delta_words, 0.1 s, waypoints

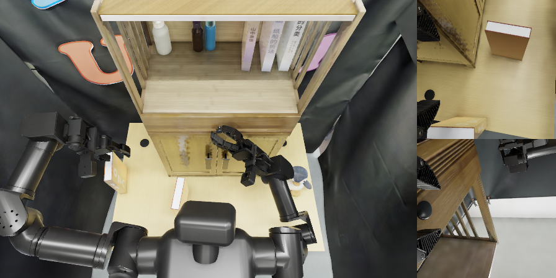R 31 788 426, -74 -62 27, 64 -77 -1, 55. L -370 918 387, 22 97 8, -97 23 -11, 81. Camera 1423, -1 89 45, 100 1 0

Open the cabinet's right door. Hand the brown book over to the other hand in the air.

R right 18 down 17 near 15 tipnear 1 cw 1 open 1 L left 80 down 93 away 33 tipnear 2 ccw 2 tipleft 6 close 8
